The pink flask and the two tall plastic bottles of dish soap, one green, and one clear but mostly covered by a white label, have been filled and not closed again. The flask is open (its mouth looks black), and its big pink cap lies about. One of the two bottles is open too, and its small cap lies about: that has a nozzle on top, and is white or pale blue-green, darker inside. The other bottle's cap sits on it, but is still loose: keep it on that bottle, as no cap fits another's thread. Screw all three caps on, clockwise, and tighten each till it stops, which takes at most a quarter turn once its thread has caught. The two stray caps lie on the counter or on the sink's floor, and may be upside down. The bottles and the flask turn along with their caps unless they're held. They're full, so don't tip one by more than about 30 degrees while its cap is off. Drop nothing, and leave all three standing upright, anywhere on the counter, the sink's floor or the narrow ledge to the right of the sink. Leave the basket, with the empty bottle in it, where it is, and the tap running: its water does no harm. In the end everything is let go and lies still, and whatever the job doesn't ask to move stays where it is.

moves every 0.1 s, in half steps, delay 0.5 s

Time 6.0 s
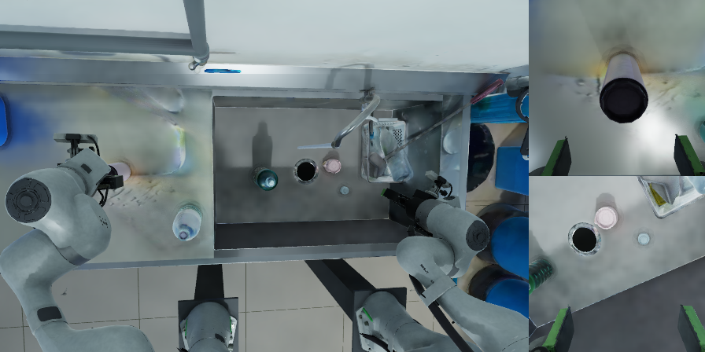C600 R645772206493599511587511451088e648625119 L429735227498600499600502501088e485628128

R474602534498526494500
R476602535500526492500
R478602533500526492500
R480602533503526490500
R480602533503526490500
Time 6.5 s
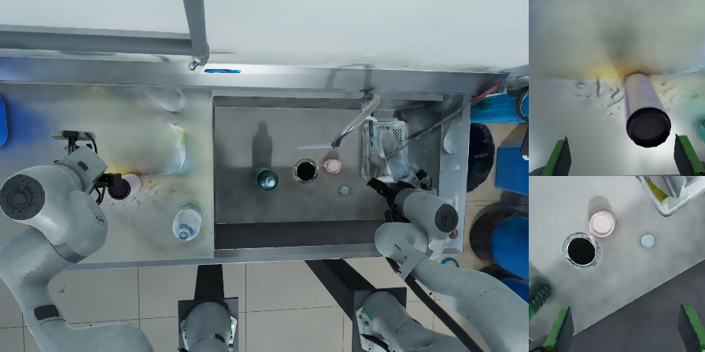C600 R640789210497600508579507440088e643633139 L429733228500600500600500500088e485629129

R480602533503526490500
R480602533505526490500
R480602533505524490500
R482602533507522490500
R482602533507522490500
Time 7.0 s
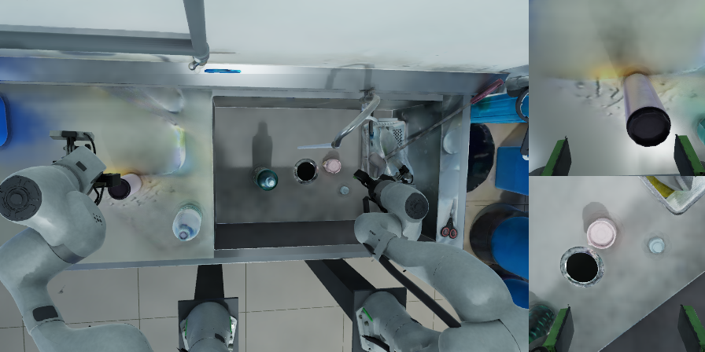C600 R635807214503600507571503429088e634646154 L429733228500600500600500500088e485629129

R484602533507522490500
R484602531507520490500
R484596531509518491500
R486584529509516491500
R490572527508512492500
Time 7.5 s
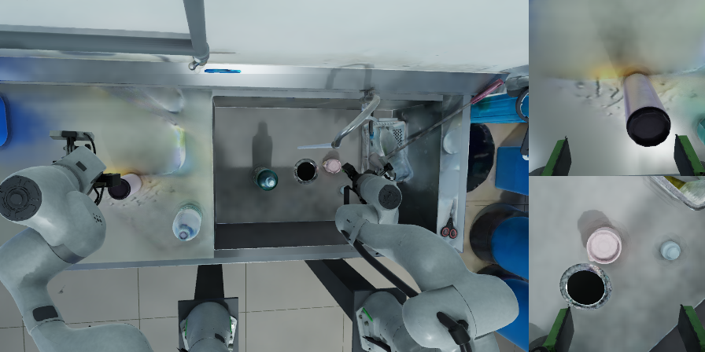C600 R631825217509599506561500421088e623662164 L429733228500600500600500500088e485629129

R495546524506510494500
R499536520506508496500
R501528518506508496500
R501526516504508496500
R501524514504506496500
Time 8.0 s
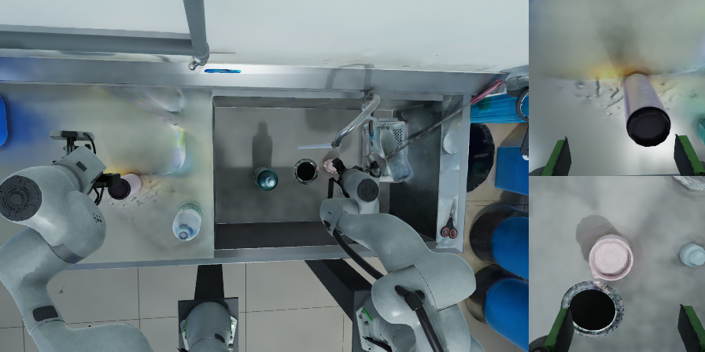C600 R628842220514599507554498416088e615678169 L429733228500600500600500500088e485629129

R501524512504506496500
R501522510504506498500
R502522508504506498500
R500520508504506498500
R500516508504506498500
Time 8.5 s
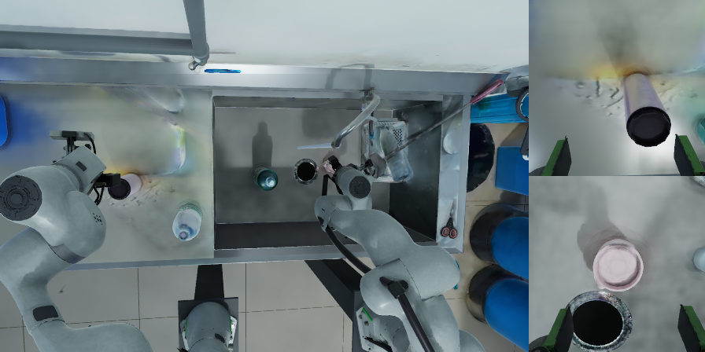C600 R627848222515599508553499415088e612685170 L429733228500600500600500500088e485629129

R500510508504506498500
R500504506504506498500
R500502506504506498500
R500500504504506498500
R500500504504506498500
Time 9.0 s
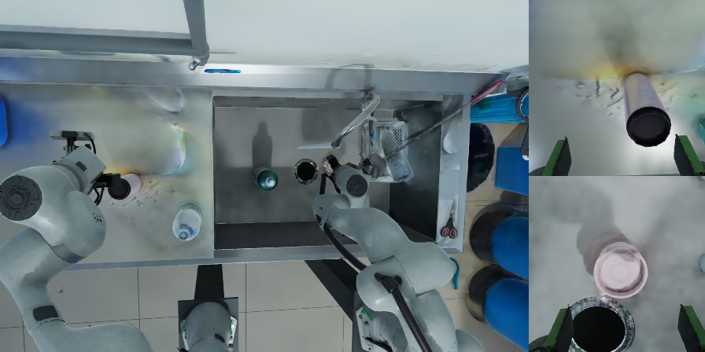C600 R627852222516598508552498415088e612689170 L429733228500600500600500500088e485629129

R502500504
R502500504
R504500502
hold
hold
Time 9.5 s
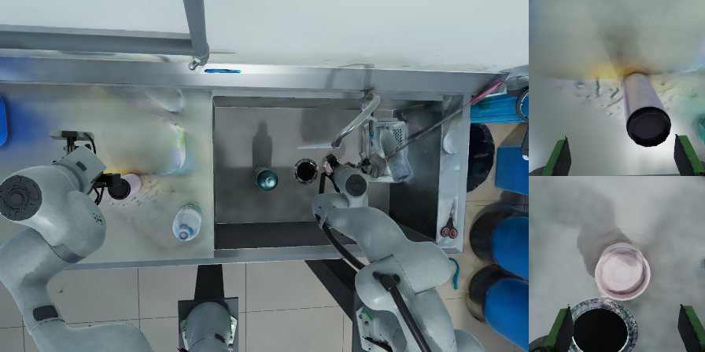C600 R626852223516598508551499414088e611690170 L429733228500600500600500500088e485629129

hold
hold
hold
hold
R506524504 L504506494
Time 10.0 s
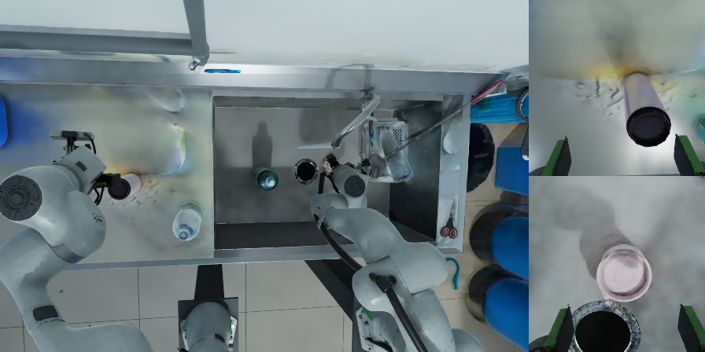C600 R627852223517598509550500413088e610691170 L429733228500600500600500500088e485629129

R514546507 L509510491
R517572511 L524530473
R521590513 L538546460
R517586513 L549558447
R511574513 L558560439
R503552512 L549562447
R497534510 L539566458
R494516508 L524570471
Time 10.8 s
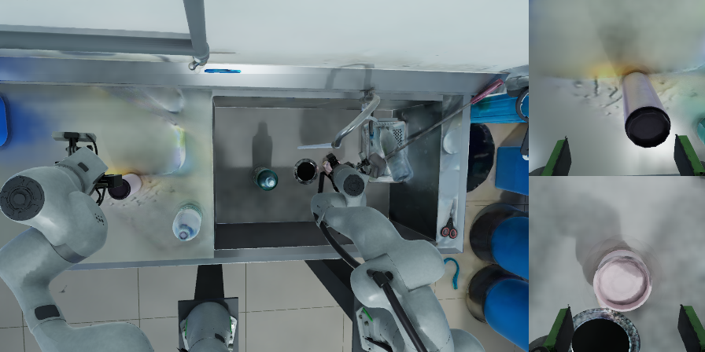C600 R629859223518598509550499413088e610696171 L430737226501600499600499499088e485629129

R494506506 L517572481
R494502504 L511564491
R494502502 L506556498
R494502500 L504542502
R496502500 L504528504
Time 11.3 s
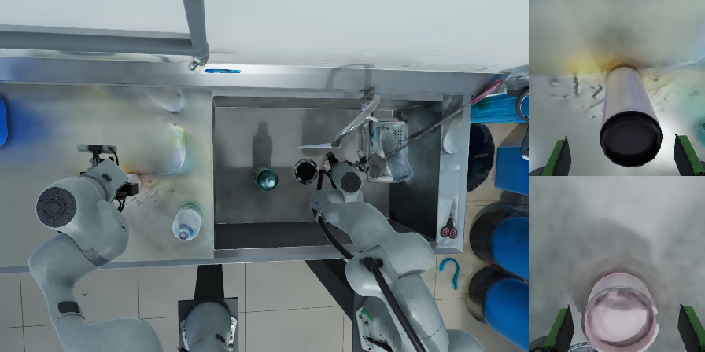C600 R631869225519598510550499413088e612707172 L436752219501600499600499499088e486628129

L502516504
L502506504
L502502502
hold
R498498498498496500460 L502500502502500500460
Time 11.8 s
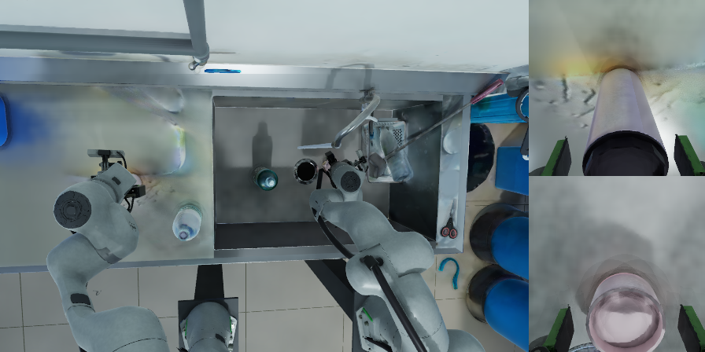C600 R631869225517598510549500413088e612707172 L437761218500600499600500500088e485630131

R500498498498496500460 L502500502502500500460
R500498498498498500460 L504502502500500500460
R502498498500498500460 L502502500500500500460
R502498498500500500460 L502502498500500500460
R502498498500500500460 L502502498500500500460
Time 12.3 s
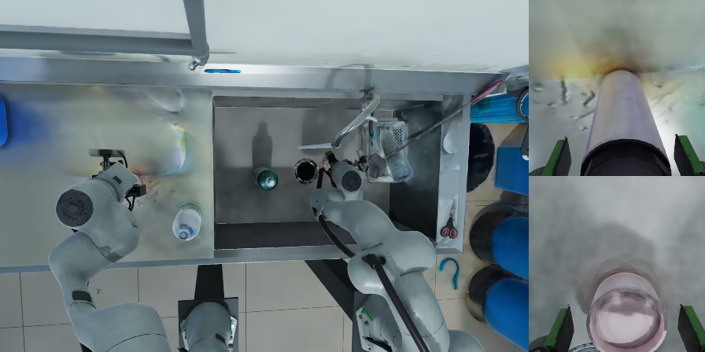C600 R630869225517598509549500413087e613707173 L437762218500600499600500500086e485630133

R502498498500500500460 L502502498500500500460
hold
hold
hold
hold
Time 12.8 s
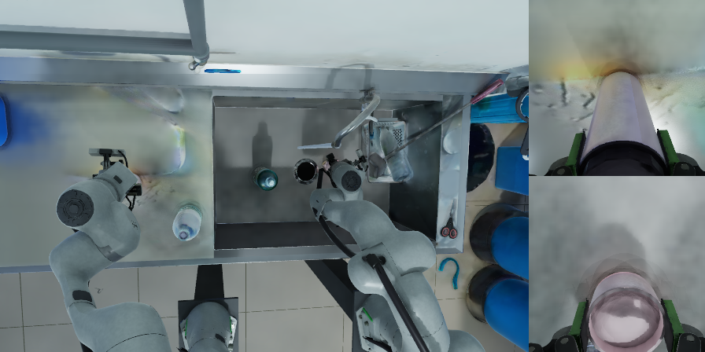C600 R630869225517598509550500413061e613707173 L437762218500600500600500500062e485630133

R498488496 L506476500
R496478496 L512450503
R491450491496504502490 L537442516
R485422487492508504490 L558432530
R473402480484518507490 L574430541
R464390472473526510490 L581434545
R456388467469534514490 L581440547
R454390465467538516490 L577444545
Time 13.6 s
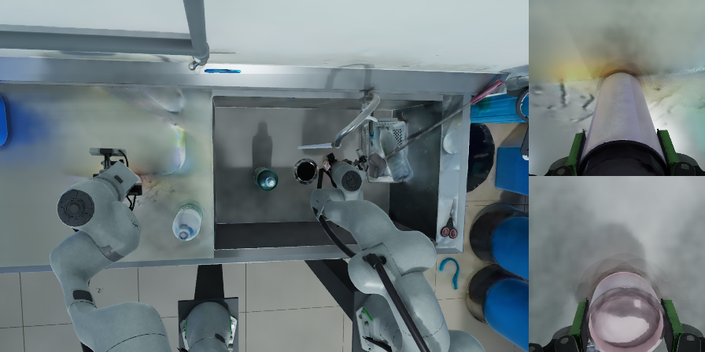C600 R630868226516598510550500413061e614704173 L439761219500600500600500499062e486630132

R454396463469540518490 L569458544
R450402463469542520490 L561472544496498506490
R446406463469542522490 L536486530496498506490
R440408464468542524490 L513498519496498506490
R436408466468542526490 L493508512496498506490
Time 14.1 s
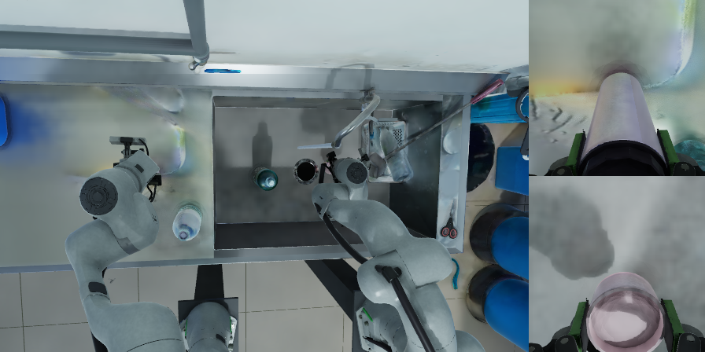C600 R624852224510599495541491409061e615690172 L455756228502600501600498499062e489629131

R434408468468542526490 L485512511496498506490
R432408470468540528490 L483506513498498506490
R430408472468540530490 L485498517500498506490
R427406476468540532490 L485488519500498506490
R427406478468540532490 L485484519
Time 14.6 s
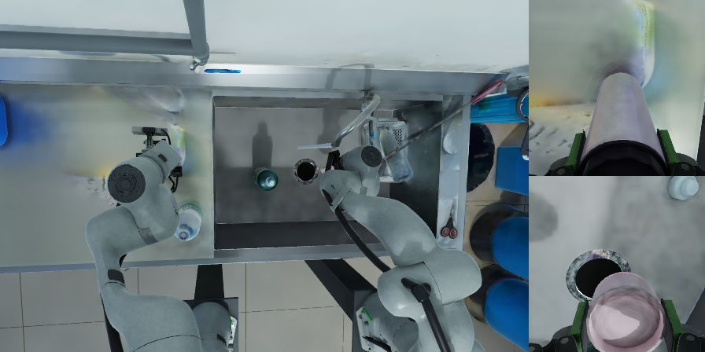C600 R617835219495597475524476406061e622675171 L465756231503600501600497499062e491629132

R427406482468538534490 L487486517
R425406485468538534490 L487492517
R425406487468536536490 L487502515
R422404491468536536490 L487512511
R422404493468534538490 L487516511
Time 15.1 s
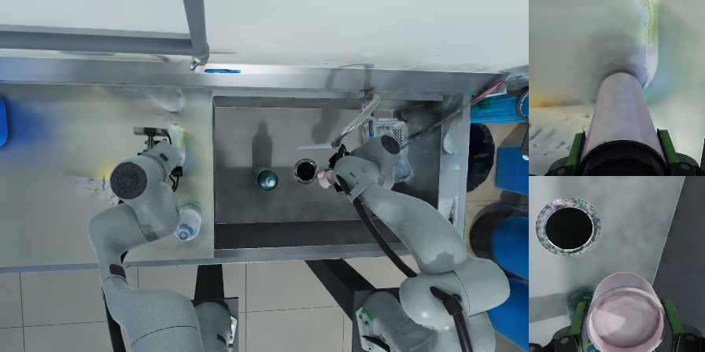C600 R608819214473587459511461409061e630667169 L465759231503600499600497499062e491630134

R422402495468534538490 L489516511
R424400499466532540490 L489514511
R424400501466530540490 L491512511
R426398504466528540490 L491508509
R426398506466528540490 L491508509
